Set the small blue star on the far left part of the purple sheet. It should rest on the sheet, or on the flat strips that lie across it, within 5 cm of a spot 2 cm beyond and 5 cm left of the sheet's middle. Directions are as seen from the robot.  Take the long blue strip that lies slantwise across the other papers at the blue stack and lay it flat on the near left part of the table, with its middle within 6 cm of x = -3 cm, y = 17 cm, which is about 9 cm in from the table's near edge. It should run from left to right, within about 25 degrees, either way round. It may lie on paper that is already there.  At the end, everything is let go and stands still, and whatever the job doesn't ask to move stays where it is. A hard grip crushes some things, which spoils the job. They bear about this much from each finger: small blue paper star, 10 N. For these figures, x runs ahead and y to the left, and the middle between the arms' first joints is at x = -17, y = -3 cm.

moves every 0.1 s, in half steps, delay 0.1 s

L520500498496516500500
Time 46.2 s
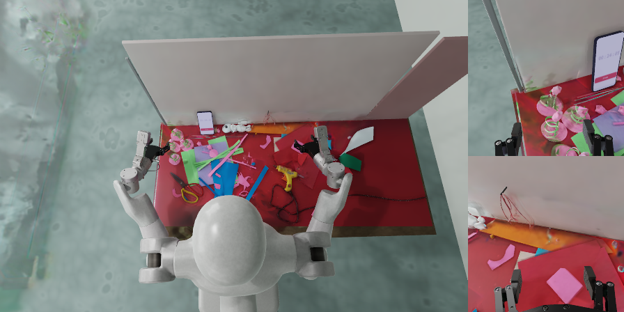C572 R569789362475558577596502529071e566782240 L411788360520557580597500476071e424783242

L538502496490530503500
L542500495489536507500
L544500495489538507500
L542502495491538507500e415462517
L542502497491536507500e416456519
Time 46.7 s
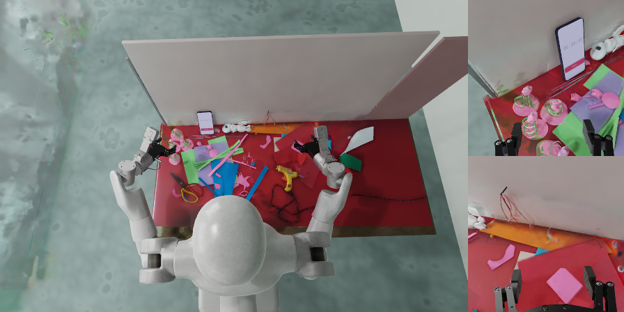C572 R569789362475558577596502529071e566782240 L421788359539563567587499450071e411778245

L538506494489536509500
L542502495491536509500
L542500495493536509500
L544500495493538509500e440446543
L542500497493538511500e441440545
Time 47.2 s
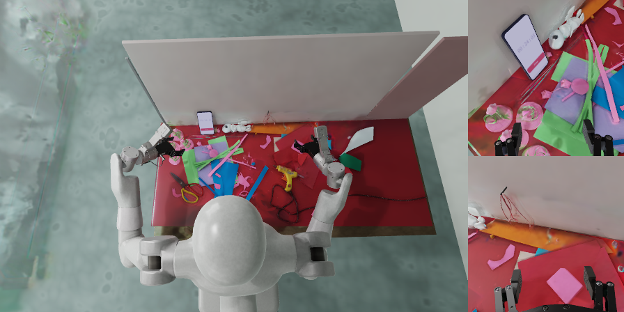C572 R569789362475558577596502529071e566782240 L431789357552571548568499427071e397770252

L536504496494536515500
L542502495495536511500
L542502497495536511500
L540502498495536513467e476442559
L540502496498536514467e476434559
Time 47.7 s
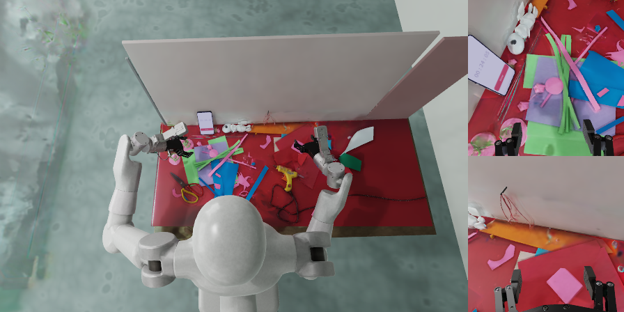C572 R569789362475558577596502529071e566782240 L443790355558577525540499408071e388758265

L536504498498536514478
L538506498497538512494
L540504498499536512500
L540506498500536514500
L542506497502538514500
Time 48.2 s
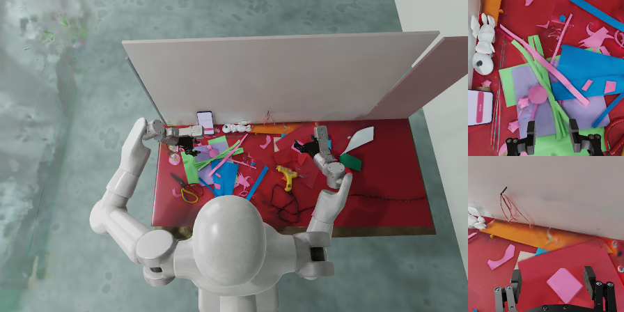C572 R569789362475558577596502529071e566782240 L455791353553584502504500400039e387743281

L540506498502538514500
L540508496501536512500
L538510498503536512500
L540512498503536512500
L540510498506536513500
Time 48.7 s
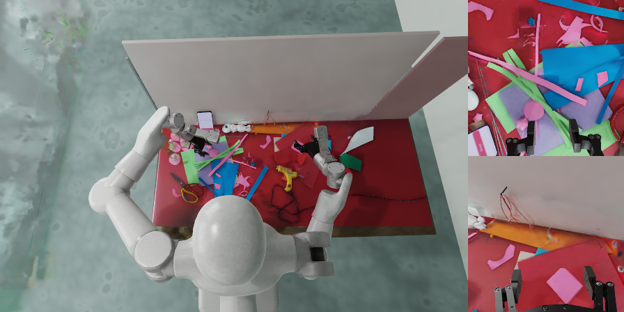C572 R569789362475558577596502529071e566782240 L465794352542590487471500404039e394731295

L540510496506538513500
L540512496505538511500
L538514498507536511500
L540516496507536511500
L538516496507536511500
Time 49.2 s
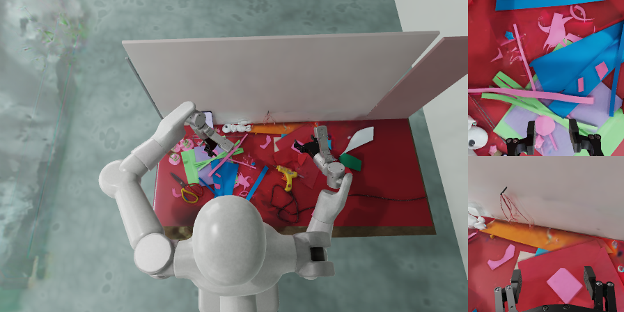C572 R569789362475558577596502529071e566782240 L476797351528594480441500419039e406723305

L538516498507538509500
L538518498509538509500
L538518498509536509500e557474522
L540518496509536507500e556470518
L534516500511536509500
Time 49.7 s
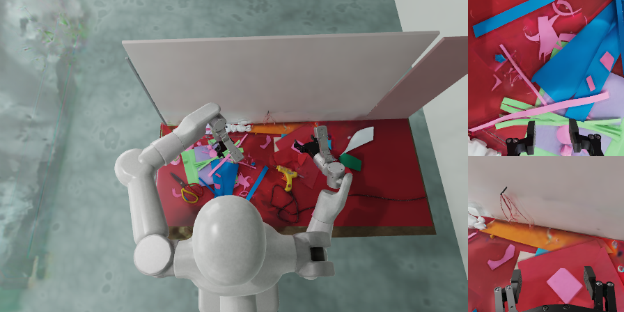C572 R569789362475558577596502529071e566782240 L486802350514597480418500443039e420719311

L536518498513536507500
L540518496511536505500
L540518496511538505500e555476508
L540520496513538505500e555472506
L532516500513536505500
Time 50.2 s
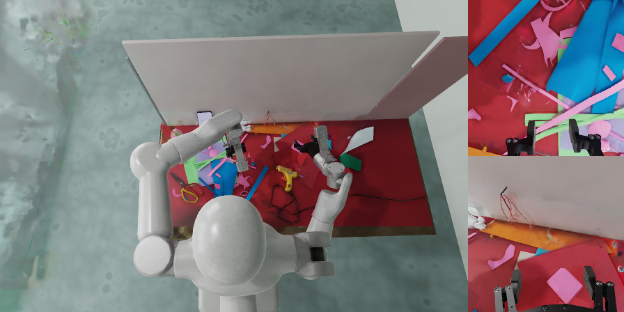C572 R569789362475558577596502529071e566782240 L496807349504599487403501474039e433716314

L536518498512536503500
L538520496512536503500
L539522492510538501500
L540524494510538499500
L536524494510536499500
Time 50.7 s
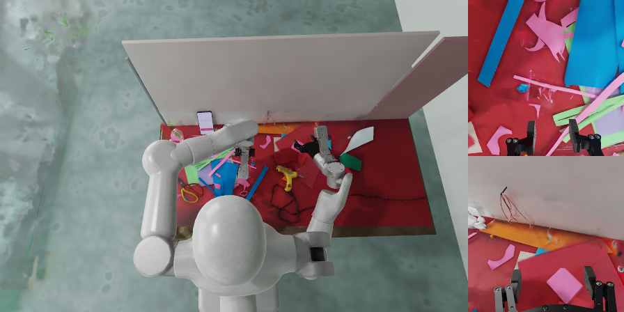C572 R569789362475558577596502529071e566782240 L506811349500600498400500508039e443714314

L519516494506520501500
L517516494506518499500
L520518498506522499500
L521518492504522500500e506528497
L514512496504512500500e498530498
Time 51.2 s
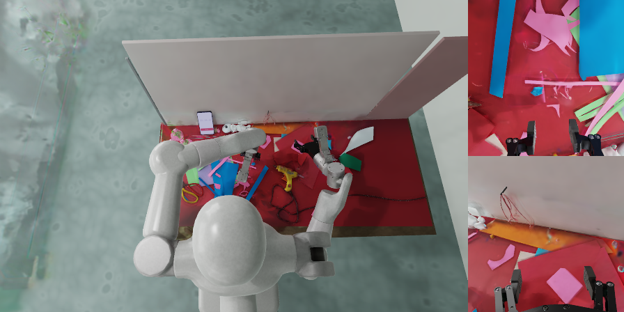C572 R569789362475558577596502529071e566782240 L512815348501600504404500528039e448716314

L513512492502508496500
L510512495502512498500
L508512495502512498500
L508512497502510500500e496526496
L508512495502510500500e496530496
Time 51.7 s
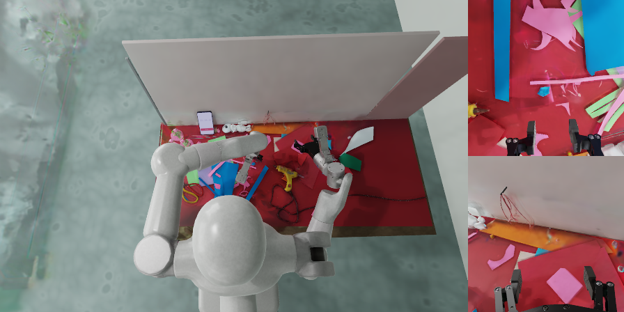C572 R569789362475558577596502529071e566782240 L515817348503600508408499539039e447720313

L511514493502510496500
L508510497502508498500
L502506498
hold
hold
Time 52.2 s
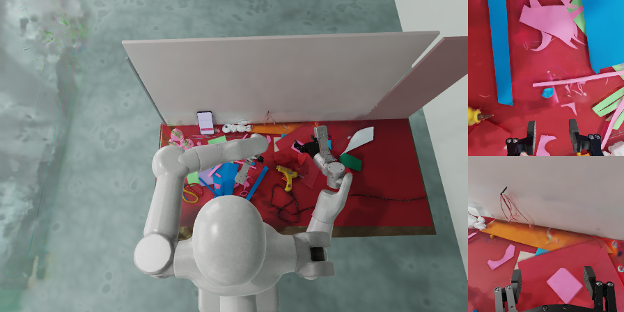C572 R569789362475558577596502529071e566782240 L516819348505599510411500545039e447724313

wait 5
L500520496500498500490
L501540494500496500490
L501530492498496500493
L501526494e501534492
L502528498500496500500e499540490
L503530492
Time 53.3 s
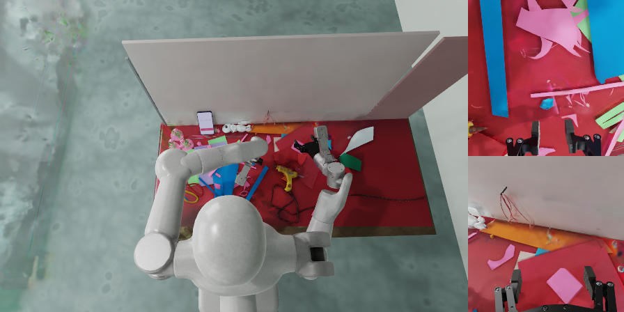C572 R569789362475558577596502529071e566782240 L516827347504599510410499543029e448729312

L504522496
L504514498500498500500
L502514498
L500512500e497524492
L500512500e495526490
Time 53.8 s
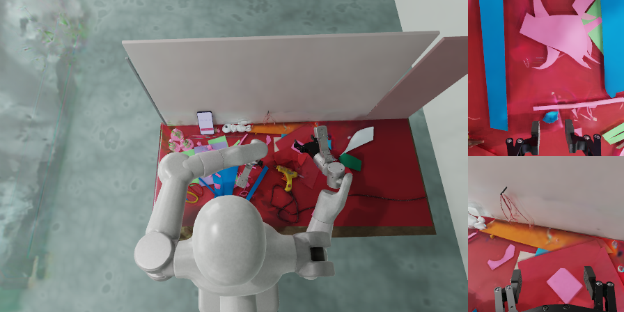C572 R569789362475558577596502529071e566782240 L516831346503599510409499542029e449734310

L504514496
L502512500
L502508498
L502504498
hold
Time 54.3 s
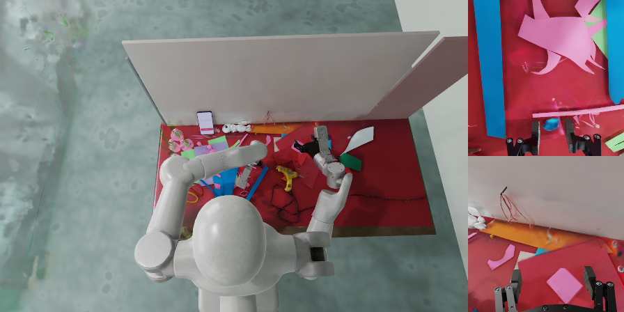C572 R569789362475558577596502529071e566782240 L516834346504599509409499541029e450738309

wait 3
L500506502
L502514502
L502514502
L502512500
L500506500500498500488e499514494
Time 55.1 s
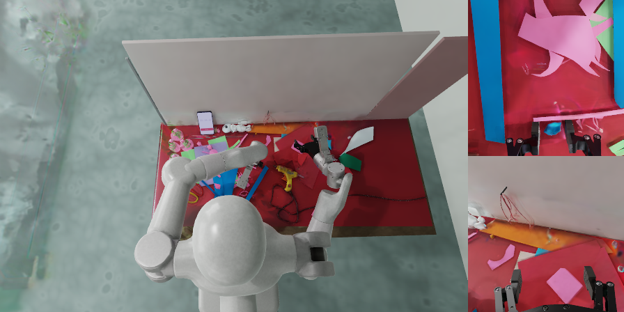C572 R569789362475558577596502529071e566782240 L517837347504599510409500541029e451739308

L500502498500498500488e496512496
L502500498498498498491
hold
hold
hold
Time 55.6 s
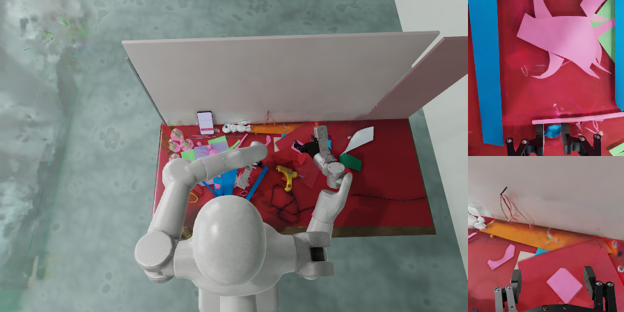C572 R569789362475558577596502529071e566782240 L516837347504599510408499540019e450740308

L500480500
L498462500
L485442508
L473434509
L479458510
L495484507
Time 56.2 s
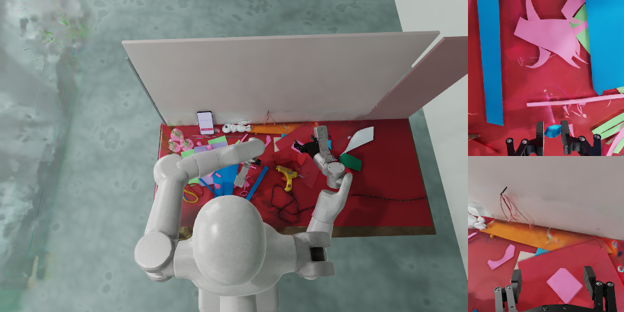C572 R569789362475558577596502529071e566782240 L513827347504600509408500540019e444736310

hold
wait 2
L473494507500490500500
L443492512500480500500
L425490516502476500500
L427490514500476500500
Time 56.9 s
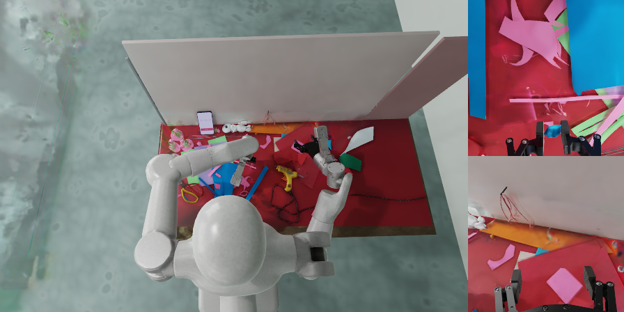C572 R569789362475558577596502529071e566782240 L506825348503599510405500531019e437735311

L433492513500478500500
L433492513500478500500
L431494512500478500500e447474498
L429494514500478500500e451470497
L425496516502478502500
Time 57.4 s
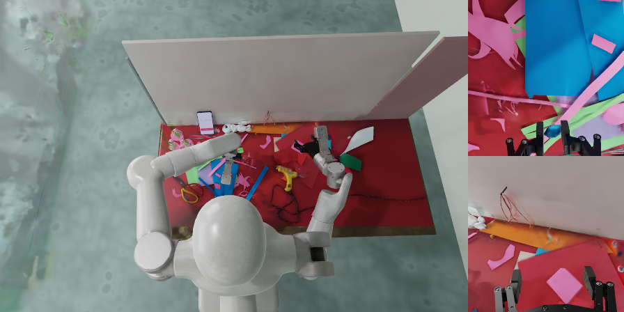C572 R569789362475558577596502529071e566782240 L488823351502600510401500511019e423732309

L425500514500476502500
L427502512500476500500
L429504514500476500500
L429506512500476500500e462482488
L433508509500478500500e467480490
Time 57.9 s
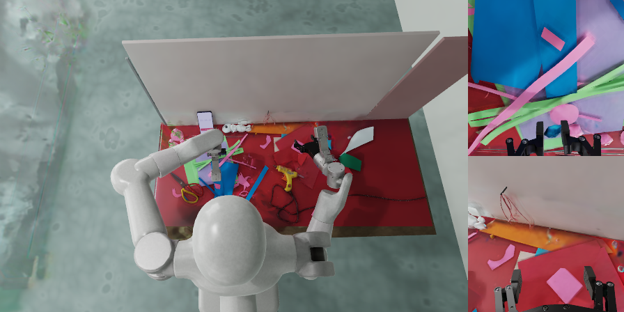C572 R569789362475558577596502529071e566782240 L470823355499599510401500490019e411729306

L429512512500478502500
L435518511500480500500
L443520508500482500500
L458528503498490502500
L474530501
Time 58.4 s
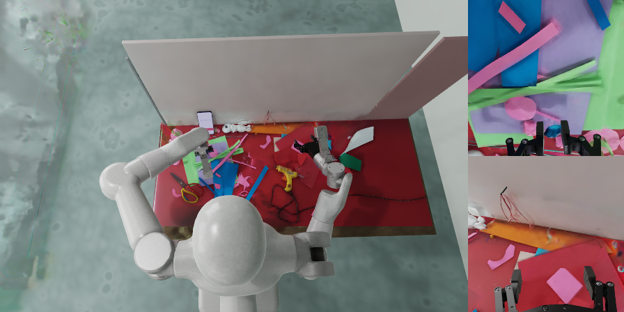C572 R569789362475558577596502529071e566782240 L455826358498599510404500473019e404728303

L482528500
L484524500
L488518499
L494516497
L498516498
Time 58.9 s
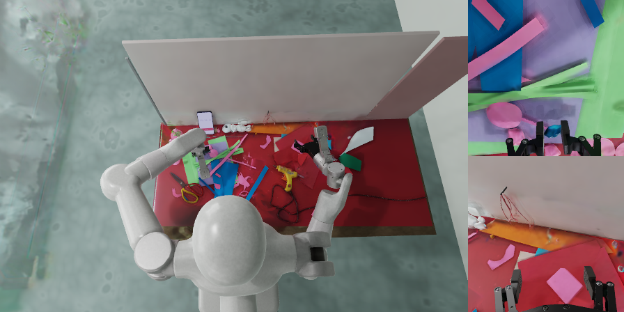C572 R569789362475558577596502529071e566782240 L452831358497599510404500472019e404730303

L498518496
L498516496
L498516496
L498514498
L498510498500500500509
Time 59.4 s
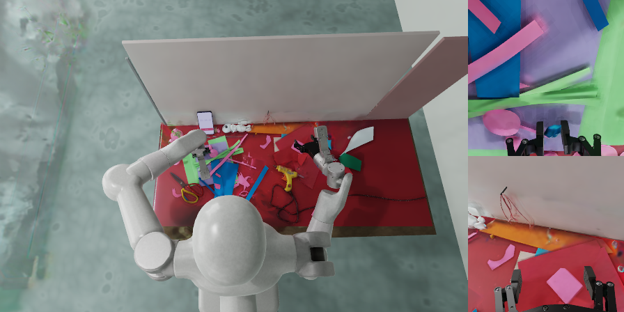C572 R569789362475558577596502529071e566782240 L452834358497599510404500472019e405731303

L498506498500500500509
L498504498500500500507
L496504498
L496504498
hold
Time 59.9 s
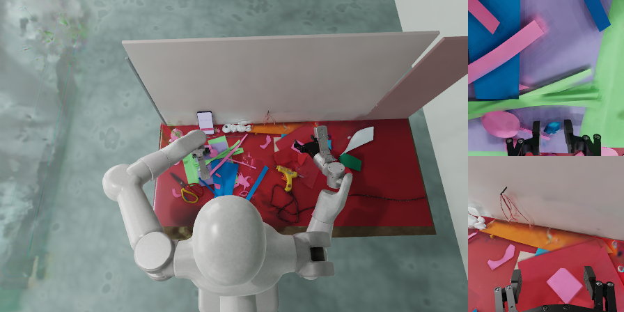C572 R569789362475558577596502529071e566782240 L452835358498599510404500472027e405731303

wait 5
L500476500
L500452498
L513432476500490498500
L525428451498480498500
L531456436498480496490
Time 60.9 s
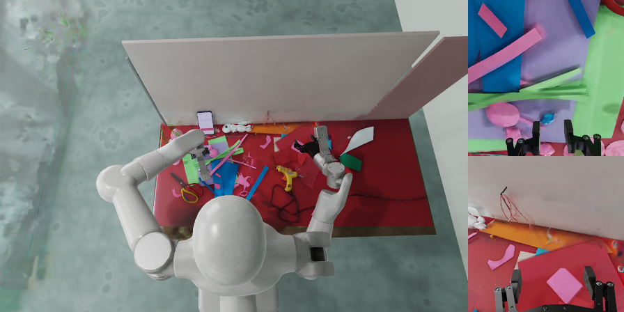C572 R569789362475558577596502529071e566782240 L451828355496600509405499469027e402728302

L531484436498482496490
L529500430496482496493e489492495
L521500451498488496500e496484500
L515500454498488498500
L520502441498484498500
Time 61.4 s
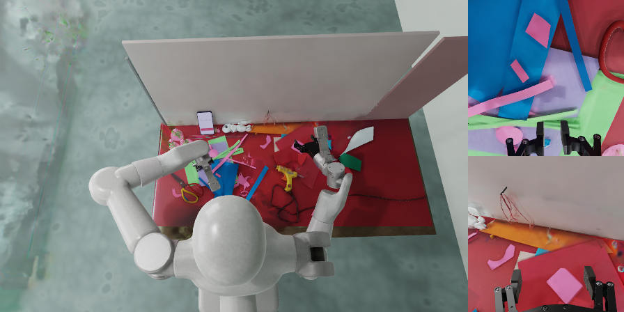C572 R569789362475558577596502529071e566782240 L458823340498600506412501453019e397725300

L526506427496482498500
L518504448496488498500e502492504
L520504447496488498500e503490506
L521500449498486498500
L524502443496488496500
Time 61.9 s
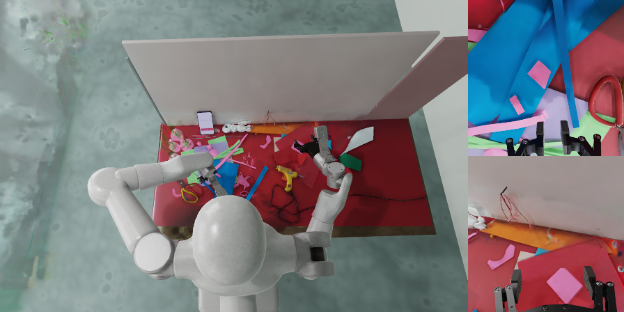C572 R569789362475558577596502529071e566782240 L462824327498600504420500440019e397725299

L517504452496488498500
L513500470498494498500
L512500477498496498500e507486507
L512500477498494498500e507484509
L508498481500494500500
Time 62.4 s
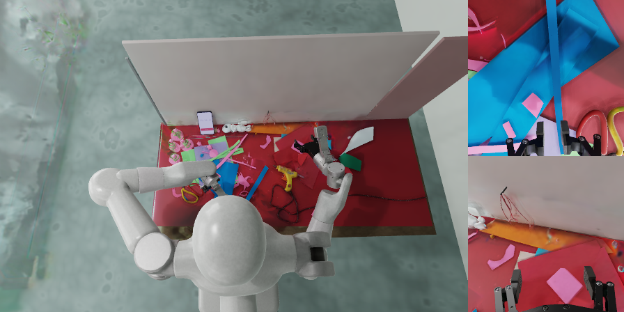C572 R569789362475558577596502529071e566782240 L466825316500600501425500434019e397726299

L508498483
L508500483498498500500
L506500483498496500500
L506500483
L508500483500498498500e505490506
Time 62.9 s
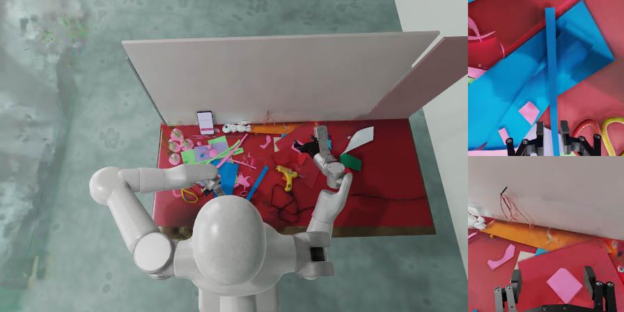C572 R569789362475558577596502529071e566782240 L467825312499600500428500430019e398726300

L506500485500498498500e505488506
L501498494
hold
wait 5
L507512493
L515524488
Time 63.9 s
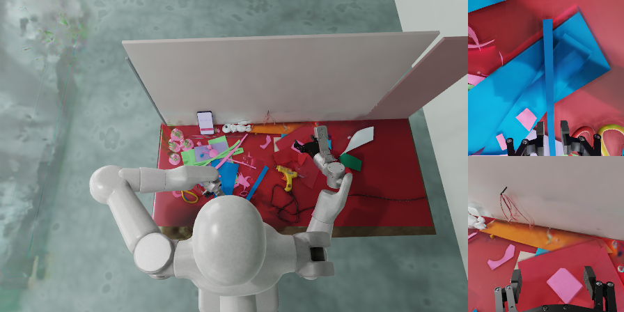C572 R569789362475558577596502529071e566782240 L468826310500600500429500429019e398725300

L511522487
L507520491
L505522493
L505522491
L503518494
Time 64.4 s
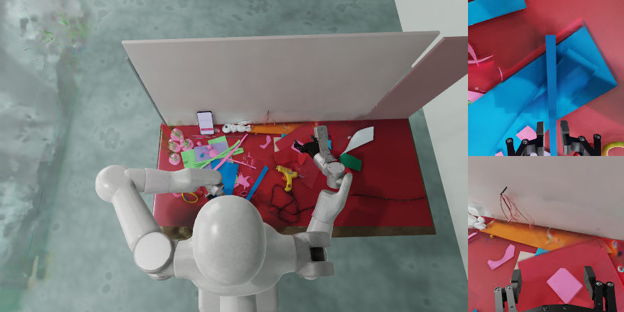C572 R569789362475558577596502529071e566782240 L471831308500600500429500429019e401729301

L502516498
L500516498
L500514498
L500512498
L500514500
